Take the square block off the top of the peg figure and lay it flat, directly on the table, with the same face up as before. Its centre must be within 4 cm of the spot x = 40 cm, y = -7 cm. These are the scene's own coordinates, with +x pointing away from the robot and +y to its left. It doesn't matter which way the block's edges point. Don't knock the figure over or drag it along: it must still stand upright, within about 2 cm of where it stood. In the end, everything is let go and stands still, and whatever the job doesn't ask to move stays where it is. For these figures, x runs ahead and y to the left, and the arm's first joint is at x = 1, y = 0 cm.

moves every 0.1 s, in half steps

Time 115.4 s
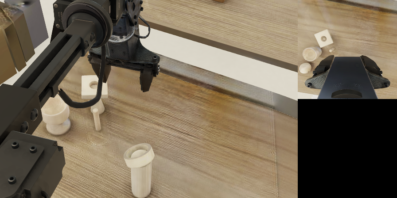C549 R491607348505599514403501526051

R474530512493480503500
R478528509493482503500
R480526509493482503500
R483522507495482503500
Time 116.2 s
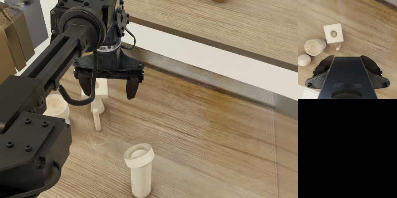C549 R486615350498600507400498504051

R495510503498490502500
R495512503498492502500
R495510505496486501500
R497510504496488501500
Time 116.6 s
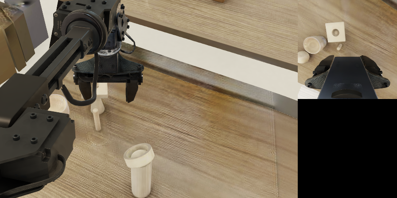C549 R485617350497600504400497497051

R497510504496492501500
R497506504500494502500
R499508504
R501504504
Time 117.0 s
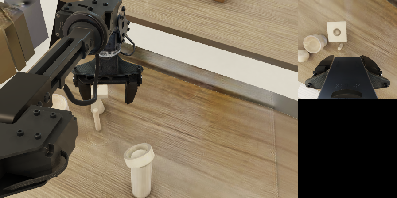C549 R485619350495600502400495494051

R499504504
hold
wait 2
R494500513
R488498524498502500500
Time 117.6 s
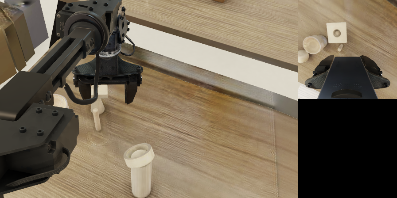C549 R484619351495600502400495493051

R485500530
R483504530
R485506528
R485506528500498500500
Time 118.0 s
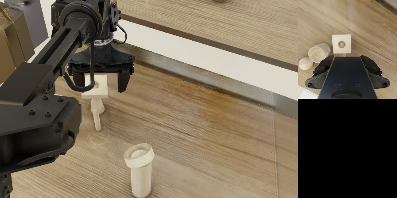C549 R481620357495600502400495493051

R485506526
R488506524
R488508520
R488508520498498500500
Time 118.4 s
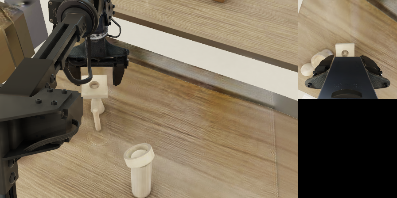C549 R479621362495600503400495492051

R490508521500498500500
R493510519504500499500
R498508514
R499508506
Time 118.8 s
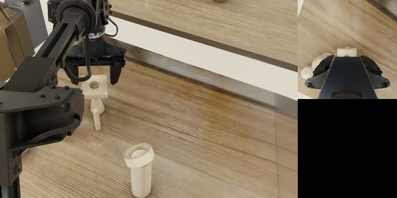C549 R478623364495600501401495491051

R500510500
R500512498500502500500
R500512498498500500500
R499512496
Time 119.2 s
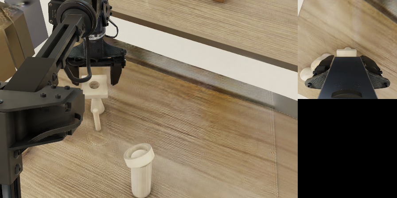C549 R478624364495600502401495491051

R500508498
hold
hold
hold
R498504502
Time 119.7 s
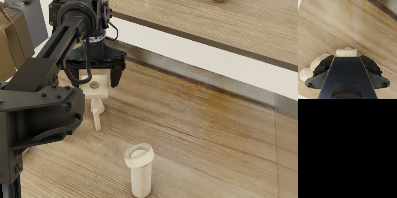C549 R478625364495600502401495491051

R496504501
R496506499
R498510500
R500514500
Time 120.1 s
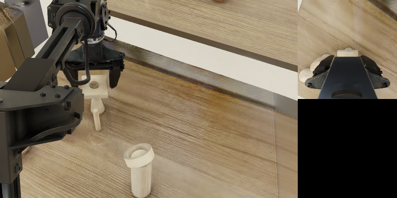C549 R477626364495600502401495491051

R500518500
R500516500
R500514498
R500506498
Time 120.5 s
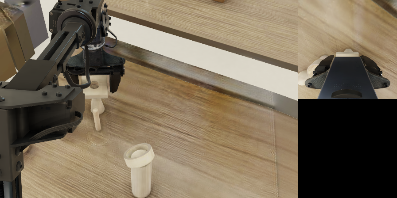C549 R477629364495600502401495491051

hold
R500500500500500500485
R500500500500500500485
R500500500500500500491
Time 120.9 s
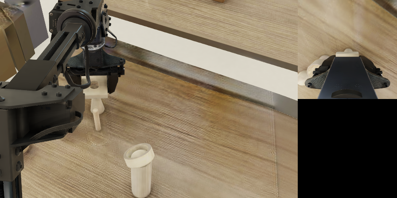C549 R477629364495600502401495491043

R500500500500500500493
R500500500500502500493
R500500500500502500493
R500490500
R500480502
R500466502
R500454500
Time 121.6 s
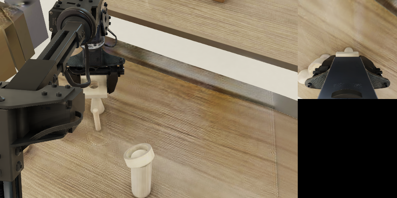C549 R477628364494600500401494492043

R501446504
R500446502
R502454502504500499504
R502464502502500498490
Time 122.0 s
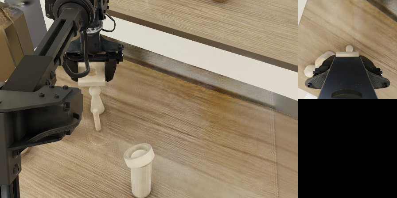C549 R477621364494600500401494491043

R502478500
R502486500502500498504
R502488500
R502488500
